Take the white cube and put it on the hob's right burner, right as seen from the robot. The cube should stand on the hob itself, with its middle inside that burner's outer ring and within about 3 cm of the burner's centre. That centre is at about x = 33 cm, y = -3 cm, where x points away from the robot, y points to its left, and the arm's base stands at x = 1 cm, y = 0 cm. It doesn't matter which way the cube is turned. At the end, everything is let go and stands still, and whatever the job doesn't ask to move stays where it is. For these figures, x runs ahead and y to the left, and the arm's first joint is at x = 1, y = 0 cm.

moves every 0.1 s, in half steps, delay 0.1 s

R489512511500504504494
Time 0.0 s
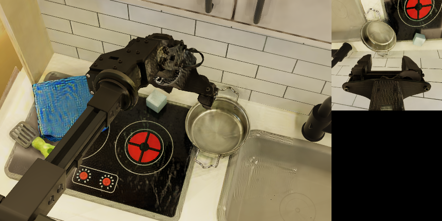C562 R508669343534591525416517551056

R472526521501508512494
R461544530500512516500
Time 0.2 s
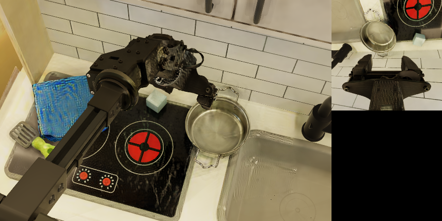C562 R508671344533591524416516552053

R452554538500514518500
R459542530500508516500
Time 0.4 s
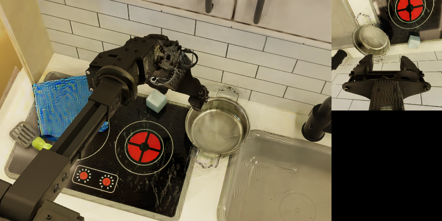C562 R505675346530593522419513557051

R465538525501506514500
R472536523503510512500
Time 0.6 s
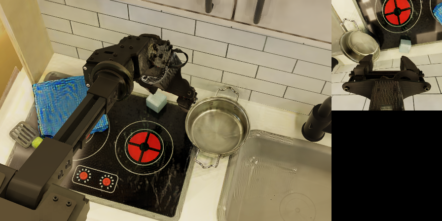C562 R501680348526595520419509559051

R471536525503508512500
R478524518501504508500
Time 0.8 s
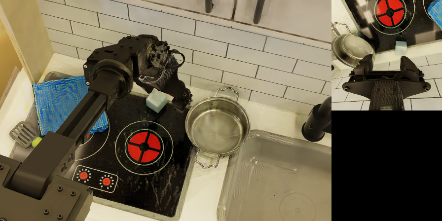C562 R499683350523595520421506561051

R483518514503504506500
R483518514503506506500
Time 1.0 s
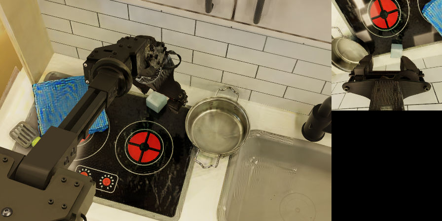C562 R498685351521596519422505562051

R485518513503506506500
R485518511503504506500
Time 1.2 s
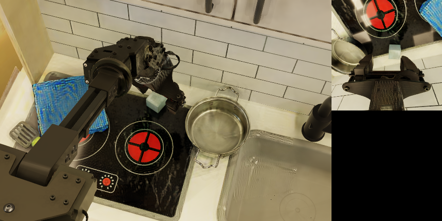C562 R497687351520596519423504564051

R487512511503504506500
R487512509501504506500
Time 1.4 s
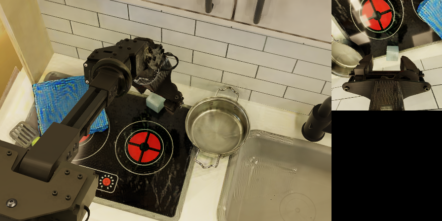C562 R497688352519596519423502564051

R487514509501504506500
R487514511503504506500
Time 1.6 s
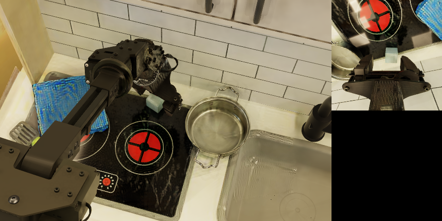C562 R496690352518597519424502565051

R489508509
R491502507
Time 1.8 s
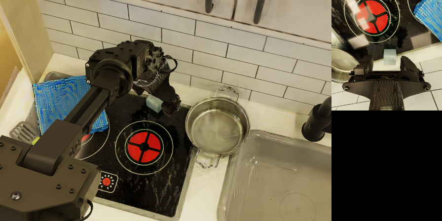C562 R496691353517597519425500566051

R493498507
R493498507
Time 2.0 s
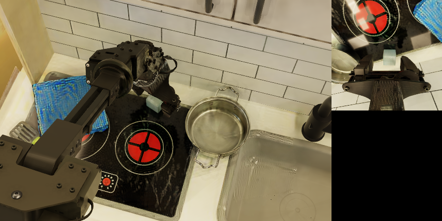C562 R495691353517597519425500566051

R493500505
R493500505
R493498505
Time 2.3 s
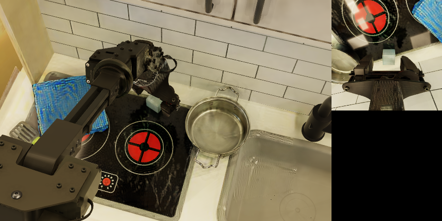C562 R495691353516597520425499566051

R496500504
hold
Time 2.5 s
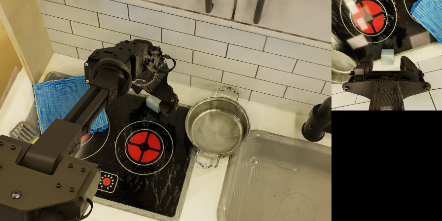C562 R495691353516597520425499566051

hold
hold
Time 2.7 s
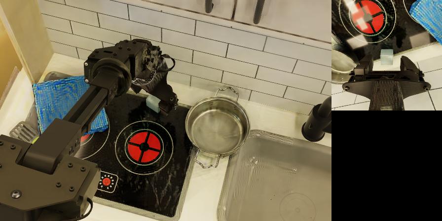C562 R495691353516597520425499566051

hold
R504510502
R508518505
R506522503
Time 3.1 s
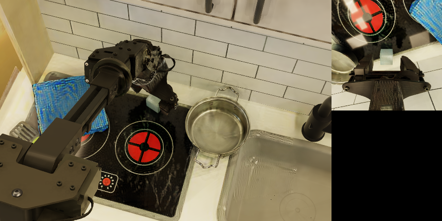C562 R495692354516597520425499566051

R502522500
R502516498
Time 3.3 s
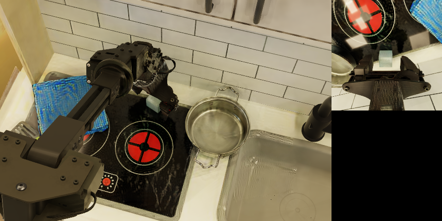C562 R495694355516597521425498566051

R500512496
R500506496498500500460
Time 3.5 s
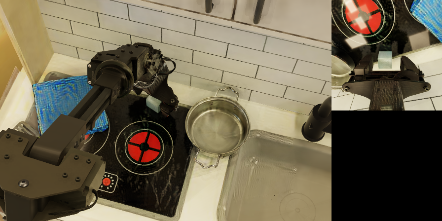C562 R495695355516596521425498566051

R502504498498500500460
R502504498498500500462
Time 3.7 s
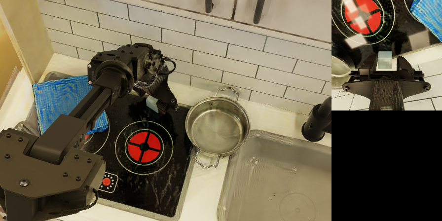C562 R495695355516596521425498566031

R503502494498500500477
R503502494498500500477
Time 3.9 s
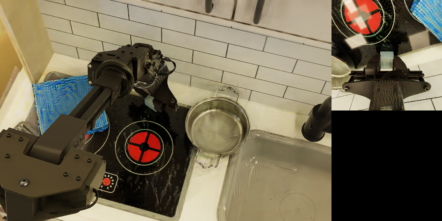C562 R495695355516596521425498566024

R502502496498500500477
R500486498
R498470496
R499450488
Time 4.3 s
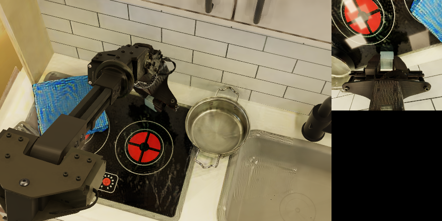C562 R495695355516597521425498566024

R496438480
R497452488
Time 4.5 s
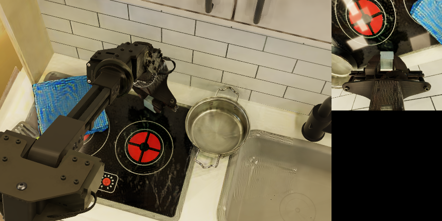C562 R495692354516597519425499566024

R498478496
R498496496
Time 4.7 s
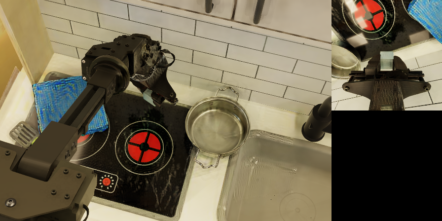C562 R495687353517596521425498566024

R498498496
R498498496
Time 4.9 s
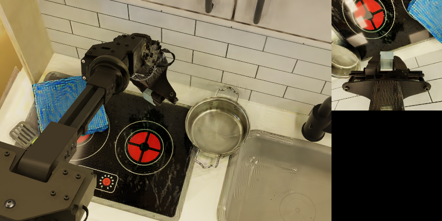C562 R495687353517596521425498566024

R500496496
R500498498
hold
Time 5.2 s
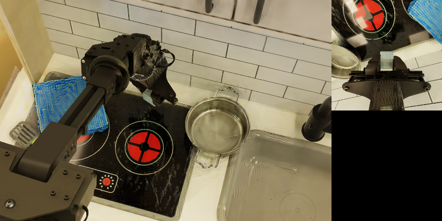C562 R494687353516596521425498566024

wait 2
R498498482
R493496463
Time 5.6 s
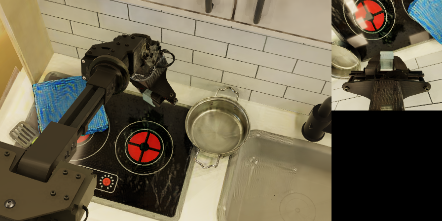C562 R494687353516597520425499566024

R487502443
R488504441
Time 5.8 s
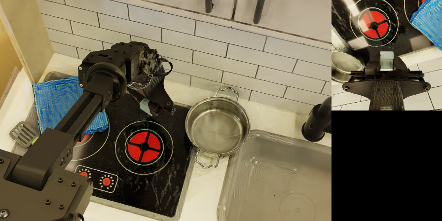C562 R493688348515597518425500566024

R492504455
R495510469
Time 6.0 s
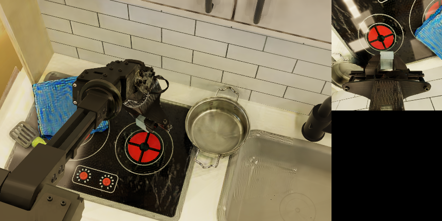C562 R492688342515597518425500566024

R496518476
R496520478
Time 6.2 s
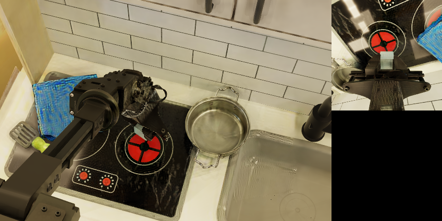C562 R491690339515597518425499566024

R499514486
R501512492
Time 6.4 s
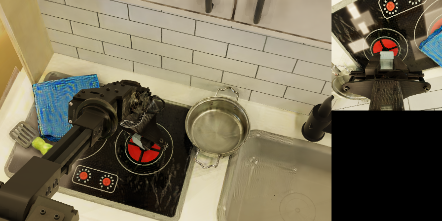C562 R490692337515597518425499566024

R502514496
R502514498
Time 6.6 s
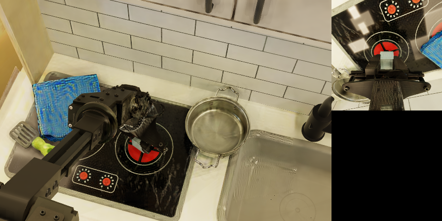C562 R490693336515597519425499566024

R502516498
R502514498
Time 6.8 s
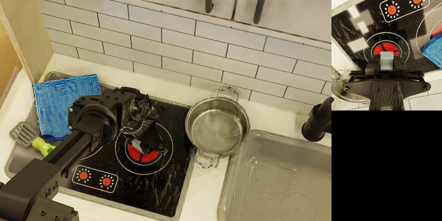C562 R490693336515597520425498566024

R502512498
R502512500
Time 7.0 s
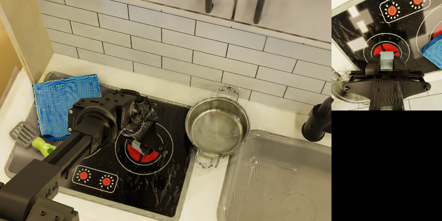C562 R490694336515597521425498566024

R502510500
R502506500
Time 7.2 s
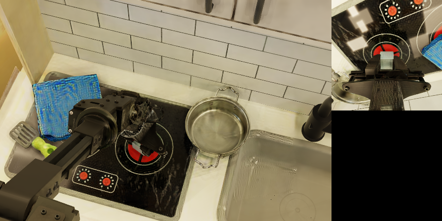C562 R490694336515597521425498566024

R502502502
R502504502
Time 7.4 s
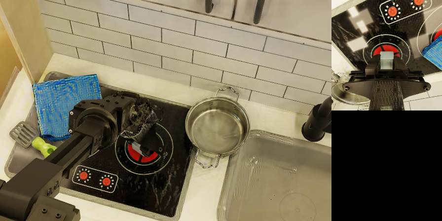C562 R490695336515597521425498566024

R502504502
hold
hold
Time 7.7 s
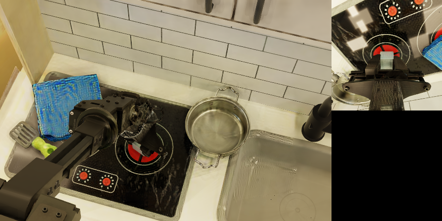C562 R490695336515597521425498566024

hold
hold
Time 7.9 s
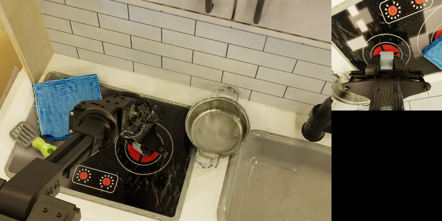C562 R490695336516596521425498566024

R500500500500500500519
R500500500500500500519
